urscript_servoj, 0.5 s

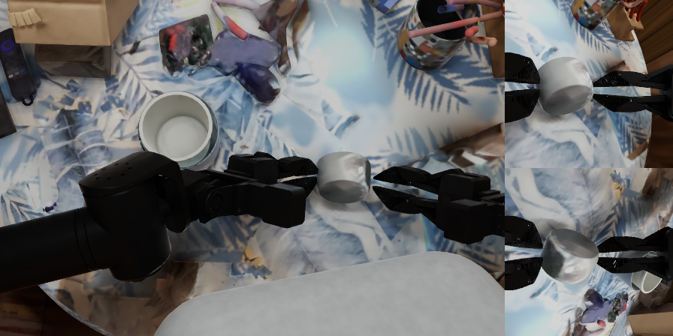R joints -36 -77 78 -116 -12 -3 18, 330 -153 77, 28 68 -68, 93 0 38, 11. L joints -28 46 -69 -125 1 38 -20, 335 -45 76, 29 -69 -67, -92 -1 -38, 5. Camera 156 38 894, 22 2 -98, 8 -100 0
servoj([-0.6239, -1.3424, 1.3643, -2.0254, -0.2067, -0.0548, 0.3103]) # right
rq_move(225) # right
servoj([-0.4818, 0.8012, -1.2022, -2.1857, 0.0207, 0.6553, -0.3458]) # left
rq_move(241) # left

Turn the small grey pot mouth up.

servoj([-0.5255, -1.2843, 1.4243, -2.0519, 0.1631, -0.0314, -0.0902]) # right
rq_move(228) # right
servoj([-0.3984, 0.8999, -1.3315, -2.1661, -0.2999, 0.4672, -0.0456]) # left
rq_move(242) # left
